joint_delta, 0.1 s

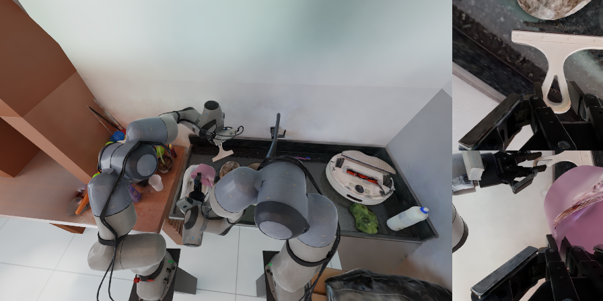R joints 35 14 37 -142 -111 98 66, 382 118 216, 99 4 -10, -10 8 -99, 9. L joints 7 31 -35 -98 28 133 -74, 654 25 175, 19 -5 -98, -53 83 -14, 35. Camera -126 -64 1058, 63 4 -78, 3 -100 -3

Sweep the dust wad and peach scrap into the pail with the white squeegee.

R439389496487580682512491 L500500500500500500500465
